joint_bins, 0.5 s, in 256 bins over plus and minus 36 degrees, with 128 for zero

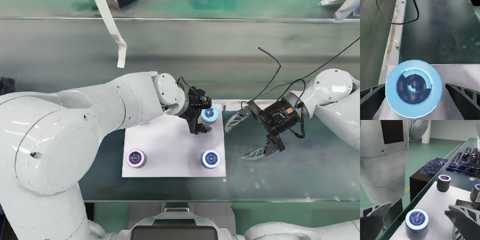R joints -122 30 103 -104 91 -30 89, 251 -161 268, -47 81 -34, 86 50 0, 78. L joints 129 96 -112 -105 -123 -14 -30, 362 -105 141, -1 -64 -77, -100 -1 1, 78. Camera 150 -7 847, 27 0 -96, 1 -100 0

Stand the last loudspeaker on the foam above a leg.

128 128 128 128 128 128 128 255 79 103 128 125 124 156 84 255
